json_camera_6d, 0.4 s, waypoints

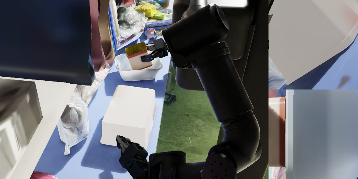R 29 -162 1578, -95 31 5, 15 61 -78, 72. L -47 176 1202, -45 -50 74, -58 79 18, 0. Camera 957, 0 -79 -61
{"right": {"position": [0.029, -0.162, 1.578], "rotation": [0.269, 0.735, 0.622, 0.154, 0.605, -0.781], "gripper": 0.072}, "left": {"position": [-0.047, 0.176, 1.202], "rotation": [0.677, 0.347, 0.649, -0.581, 0.793, 0.182], "gripper": 0.000}}

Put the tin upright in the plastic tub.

{"right": {"position": [0.022, -0.146, 1.591], "rotation": [0.262, 0.738, 0.622, 0.150, 0.606, -0.782], "gripper": 0.031}, "left": {"position": [-0.047, 0.176, 1.202], "rotation": [0.676, 0.348, 0.649, -0.582, 0.793, 0.182], "gripper": 0.000}}
